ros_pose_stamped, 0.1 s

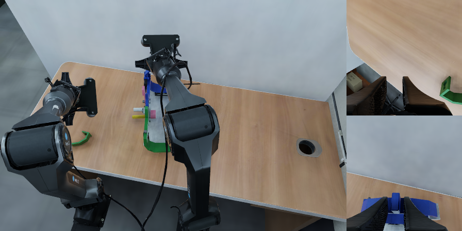R 463 48 164, 69 17 -71, 22 -97 -2, 21. L 287 330 105, 43 43 -80, -79 -25 -56, 21. Camera -178 -117 807, 56 11 -82, 20 -98 1
right_pose: {position: {x: 0.4632, y: 0.0480, z: 0.1642}, orientation: {x: -0.918, y: -0.099, z: -0.380, w: 0.054}}
right_gripper: {position: 0.0210}
left_pose: {position: {x: 0.2869, y: 0.3301, z: 0.1053}, orientation: {x: -0.788, y: 0.525, z: -0.063, w: 0.314}}
left_gripper: {position: 0.0213}

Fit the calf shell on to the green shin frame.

right_pose: {position: {x: 0.4632, y: 0.0480, z: 0.1643}, orientation: {x: -0.918, y: -0.099, z: -0.380, w: 0.054}}
right_gripper: {position: 0.0215}
left_pose: {position: {x: 0.2475, y: 0.3160, z: 0.1007}, orientation: {x: -0.806, y: 0.532, z: -0.009, w: 0.258}}
left_gripper: {position: 0.0203}
